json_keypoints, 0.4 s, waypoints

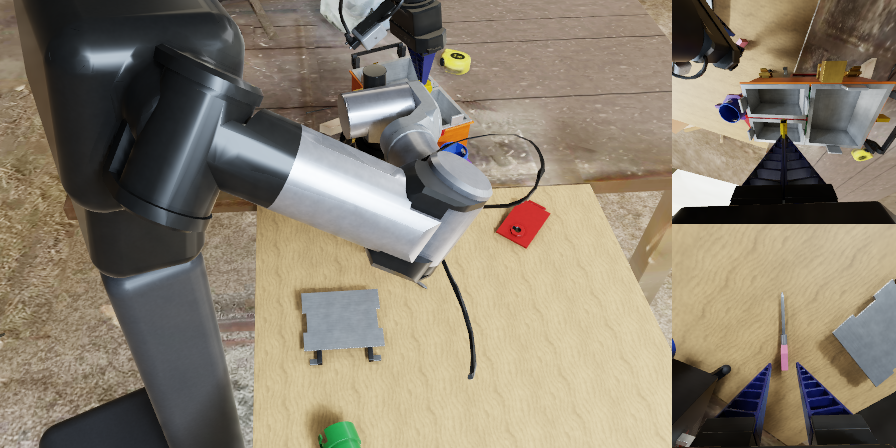R 309 -82 46, 5 -9 -99, -90 -44 -1, 37. L 460 58 252, 6 -12 -99, 7 99 -12, 3. Camera -108 -718 895, 32 61 -73, 89 -46 0
{"right": {"points": [302.8, -71.5, 165.7, 334.7, -69.4, 46.6, 283.2, -94.6, 46.1]}, "left": {"points": [452.9, 72.6, 370.4, 460.9, 69.1, 250.2, 459.4, 46.4, 252.9]}}

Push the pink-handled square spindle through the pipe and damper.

{"right": {"points": [304.9, -75.3, 137.9, 335.8, -73.8, 18.7, 285.6, -98.2, 18.4]}, "left": {"points": [452.8, 72.6, 370.3, 460.6, 67.6, 250.2, 459.2, 47.8, 252.6]}}
